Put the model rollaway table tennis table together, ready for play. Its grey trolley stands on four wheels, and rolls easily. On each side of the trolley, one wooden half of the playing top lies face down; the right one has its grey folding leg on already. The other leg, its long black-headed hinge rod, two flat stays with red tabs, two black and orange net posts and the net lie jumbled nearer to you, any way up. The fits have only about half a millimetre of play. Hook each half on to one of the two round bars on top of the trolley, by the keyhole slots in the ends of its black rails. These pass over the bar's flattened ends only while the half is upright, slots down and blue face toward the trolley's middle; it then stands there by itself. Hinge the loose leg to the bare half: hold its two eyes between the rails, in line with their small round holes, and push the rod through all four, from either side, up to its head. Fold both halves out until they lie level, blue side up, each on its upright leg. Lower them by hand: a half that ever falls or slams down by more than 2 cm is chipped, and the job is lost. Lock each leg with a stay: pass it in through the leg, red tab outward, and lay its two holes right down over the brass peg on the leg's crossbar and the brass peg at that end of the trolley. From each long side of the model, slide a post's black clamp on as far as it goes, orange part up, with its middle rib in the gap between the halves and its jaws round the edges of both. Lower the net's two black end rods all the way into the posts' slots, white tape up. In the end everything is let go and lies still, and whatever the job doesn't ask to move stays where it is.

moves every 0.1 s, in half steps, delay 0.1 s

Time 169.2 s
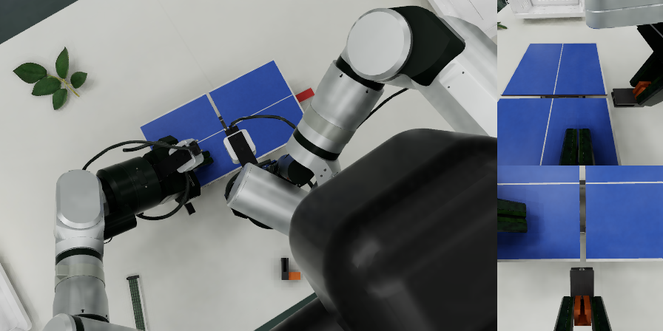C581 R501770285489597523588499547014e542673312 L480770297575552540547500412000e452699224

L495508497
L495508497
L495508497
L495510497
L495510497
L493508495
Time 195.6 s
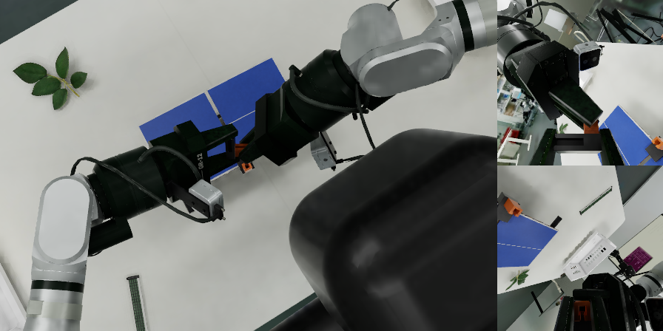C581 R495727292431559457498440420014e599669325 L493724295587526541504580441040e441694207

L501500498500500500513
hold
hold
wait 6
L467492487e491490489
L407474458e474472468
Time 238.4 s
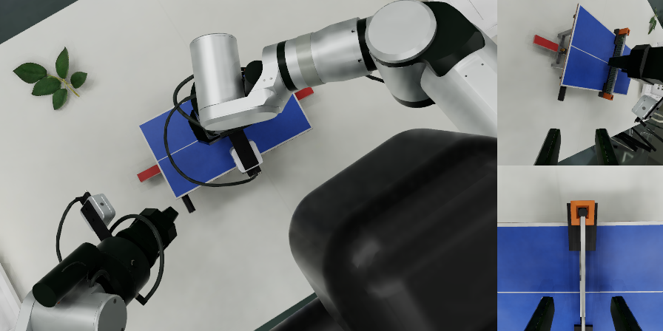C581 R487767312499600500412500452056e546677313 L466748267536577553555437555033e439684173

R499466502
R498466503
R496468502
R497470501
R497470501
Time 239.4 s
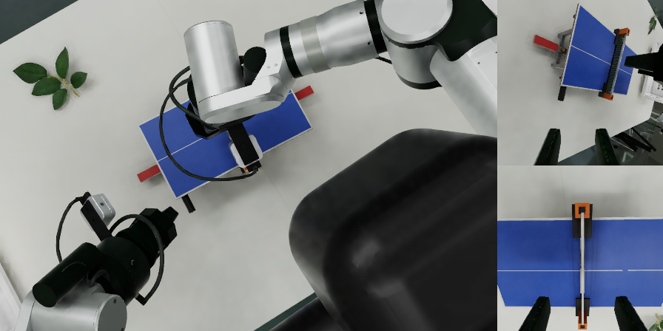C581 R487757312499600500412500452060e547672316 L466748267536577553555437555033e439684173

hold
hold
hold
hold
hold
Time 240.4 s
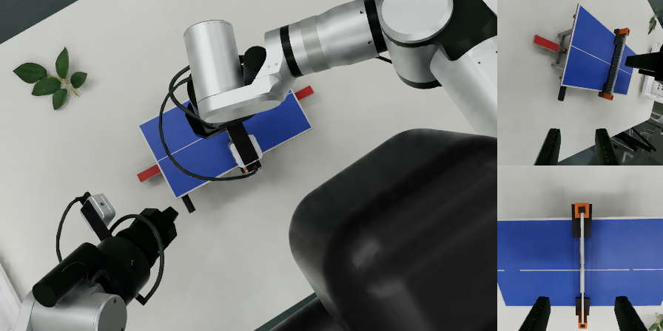C581 R487757312499600500412500452060e547672317 L466748267536577553555437555033e439684173

done
